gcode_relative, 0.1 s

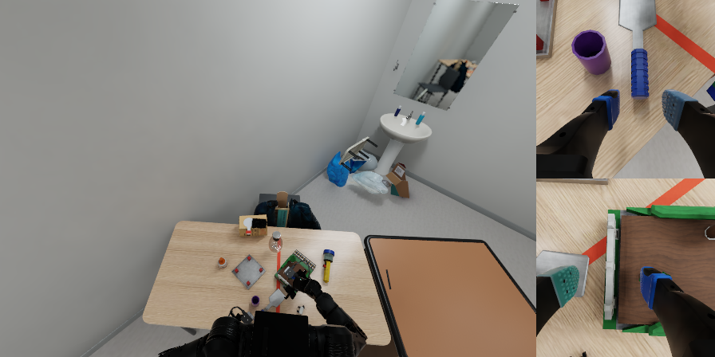R 288 -66 75, 36 45 -82, 78 -63 0, 57. L 116 104 58, 52 -51 -69, -71 -70 -2, 41. Camera -75 47 1195, 70 1 -72, 4 -100 2

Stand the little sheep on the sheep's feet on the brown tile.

T1 G91 G1 X-6.5 Y-7.8 Z4.2 A1.4 B-1.1 C0.9 S58.3
T2 G91 G1 X0.0 Y0.0 Z0.0 A0.0 B0.0 C0.0 S41.6
